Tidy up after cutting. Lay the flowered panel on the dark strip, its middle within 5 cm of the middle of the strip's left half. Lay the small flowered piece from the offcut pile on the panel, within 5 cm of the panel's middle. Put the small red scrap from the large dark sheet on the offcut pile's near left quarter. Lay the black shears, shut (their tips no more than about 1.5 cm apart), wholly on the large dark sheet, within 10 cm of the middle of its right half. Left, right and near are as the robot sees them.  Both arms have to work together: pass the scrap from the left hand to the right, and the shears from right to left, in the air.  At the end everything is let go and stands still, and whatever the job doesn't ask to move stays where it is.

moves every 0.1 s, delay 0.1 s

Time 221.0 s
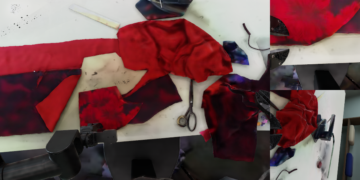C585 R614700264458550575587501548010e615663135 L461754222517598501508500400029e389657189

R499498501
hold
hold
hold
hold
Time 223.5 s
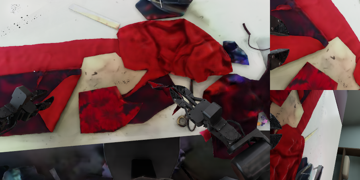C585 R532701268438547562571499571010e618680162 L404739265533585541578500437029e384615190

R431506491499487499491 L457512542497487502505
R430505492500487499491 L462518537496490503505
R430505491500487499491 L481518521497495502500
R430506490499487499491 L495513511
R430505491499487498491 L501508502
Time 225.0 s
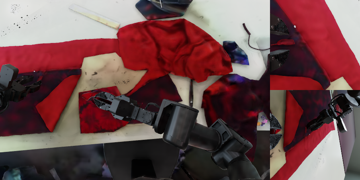C585 R464708260420553529534500594010e583696211 L387748281522589541588500452034e383634193

hold
hold
hold
hold
hold
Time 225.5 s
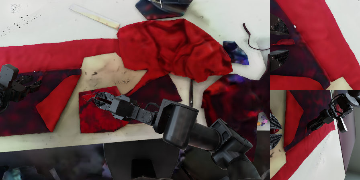C585 R464708260420553529534500594009e583696211 L387748281522589541588500452034e383634193

hold
hold
hold
hold
hold
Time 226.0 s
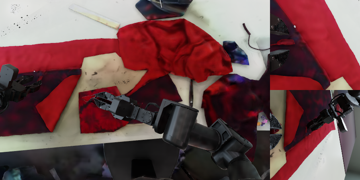C585 R464708260420553529534500594009e583696211 L387748281522589541588500452034e383634193

hold
hold
hold
hold
hold
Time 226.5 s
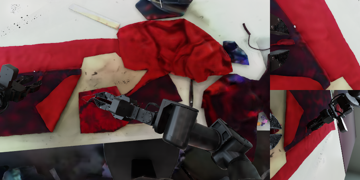C585 R464708260420553529534500594009e583696211 L387748281522589541588500452034e383634193

hold
hold
hold
hold
hold
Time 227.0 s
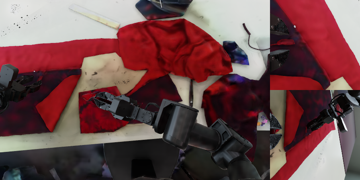C585 R464708260420553529534500594009e583696211 L387748281522589541588500452034e383634193

hold
hold
hold
hold
hold
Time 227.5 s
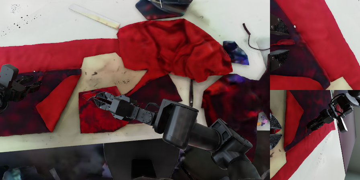C585 R464708260420553529534500594009e583696211 L387748281522589541588500452034e383634193

hold
hold
hold
hold
hold
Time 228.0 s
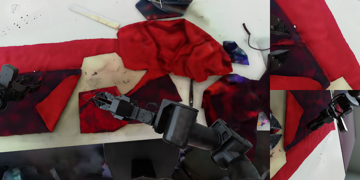C585 R464708260420553529534500594009e584696211 L387748281522589541588500452034e383634193

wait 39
R498506497 L500505502
R497512495 L501510504
R497525489 L501512503
R497533485 L500511503
R498536479498499497491 L499509502
R499534478498500495491e503502491 L500506501
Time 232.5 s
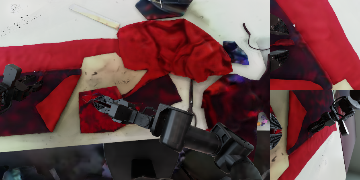C585 R462718256420553529534500594009e586697207 L388753282522589541588500452034e384639194

R499531477498500495491 L499502501
R500532474497499495491
R501530476498500495491
R501529476498500495491
R500527476498499496492
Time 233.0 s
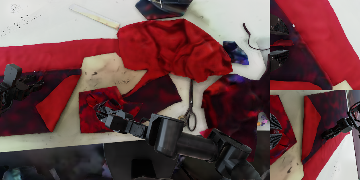C585 R462733245425561528534500594009e586698203 L387754283522588541588500452034e384640194

R499525479498500497492
R500523482
R500521483
R501518486
R502515488
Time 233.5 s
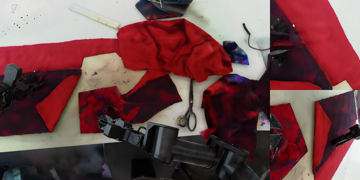C585 R462744236427563526534500594009e586699198 L387754283522588541588500452034e384640194

R501508494500500499527 L500501499500500500465
R501504497500500499527 L500501499500500500465
R501501500500500499523 L499502498500500500474
R500500500500500500509 L499502498500500500488
L499502497499500500488
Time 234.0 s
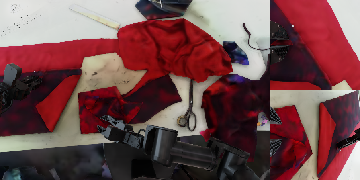C585 R462747234428565526534500594033e587699196 L388754283523588542588500452012e384640194

L500502497499500500488
L500501498
L500501498
L500501498
L500501498
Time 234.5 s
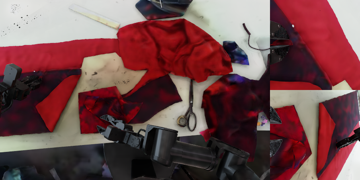C585 R462746234428564526534500594034e587699196 L387754283522588542588500452012e384640194

L500501498
L500501498
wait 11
R503494499 L501494498
R507489497 L503487498
R510481496 L509469500501501500490
R513477496 L514454503503503500490
R513473503502498500500 L533454505507512499490
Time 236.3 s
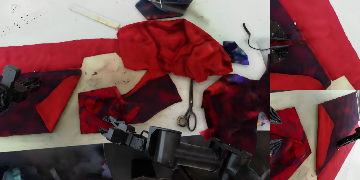C585 R465741233428564526534500594034e589699196 L389747280523589540588499452012e383633193

R514473508503497500500 L553464503510519498490
R513474520505496500500 L566473500511524498490
R511478527506495499500 L568477500511526498490
R510480534508494499500 L571477501512526497490
R509481536508493499500 L570476502512526497490
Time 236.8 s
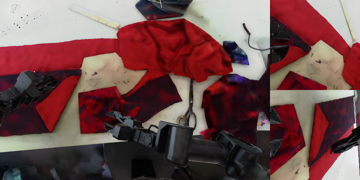C585 R472730240427564525527494596034e595695204 L416733279540582542565508424012e383621192

R510483537508493499500 L570475503512526497490
R510483537509493499500 L571474504513526496490
R511484537509494498500 L572474503513526496490
R510484537508494498500 L571474503512525497490
R509484536508493498500 L564475503511523497490
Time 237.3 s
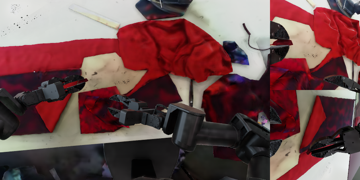C585 R477722256425562523515481597034e601687219 L450724278560573533524522406012e383627193

R510484537508493498500 L556475505511520496490
R510484536508493498500e510481517 L538480506508513497490
R511484537508494499500e509483514 L525484505506508498490
R508488528506496499500 L512489505504504499490
R507492522505498499500 L506492504502502499490
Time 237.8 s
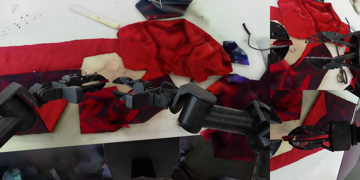C585 R481714273423560522502469595034e606678228 L470718277570568524501532405012e384641194

R502496509 L502493504
R501500503 L501494504
L501494504
L501494504
L501495503
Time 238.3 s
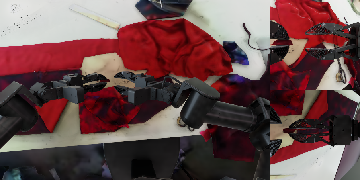C585 R482712276423560522500466594034e608675230 L471717278570567524500533406012e385642194

L500497502
hold
hold
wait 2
R496503501
R492506503
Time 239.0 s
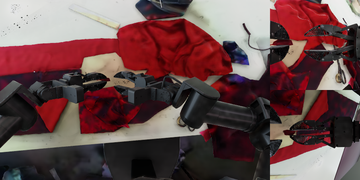C585 R482713277423560522500465594034e607675230 L471716278571567524500534406012e385642194

R489508503
R487509504
R487510503
R487510503
R489508503
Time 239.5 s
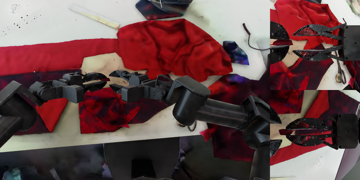C585 R477717278423560522500465594034e602677231 L471716278571567524500534406012e385642194

R491506503
R495503502499500500465
R498501500499500500465
R499500500500500500475
R500500499500500500488
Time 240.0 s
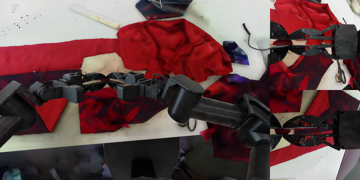C585 R474719279424560522501466594012e599678232 L471716278571567524500534406012e385642194

R500500499500499500488
R500500499500499500488
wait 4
L500500500500500500523
L500500500500500500523
L500500500500500500519
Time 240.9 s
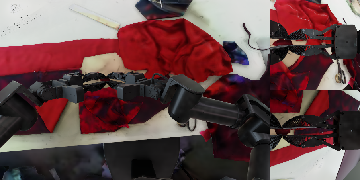C585 R474719279423560522500466594012e599678232 L471716278571567524500534406021e385642194

R500499502 L500501499500500500508
R500499502
hold
hold
hold
